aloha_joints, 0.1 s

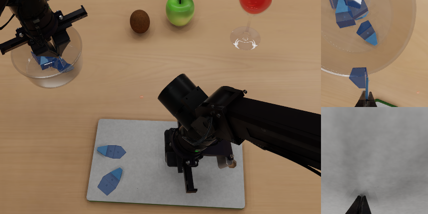R joints 45 110 74 -36 -13 130, 263 17 24, 0 36 -93, -99 -11 -5, 0. L joints -7 127 128 -82 -1 -35, 455 249 126, 10 -1 -99, 48 -88 6, 1. Camera 3 2 722, 48 4 -88, 2 -100 -4
[-0.129, 2.221, 2.226, -1.439, -0.011, -0.618, 0.02, 0.786, 1.920, 1.285, -0.636, -0.220, 2.265, 0.00]

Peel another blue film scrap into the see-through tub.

[-0.097, 2.266, 2.281, -1.440, -0.010, -0.603, 0.00, 0.788, 1.947, 1.271, -0.613, -0.201, 2.262, 0.00]
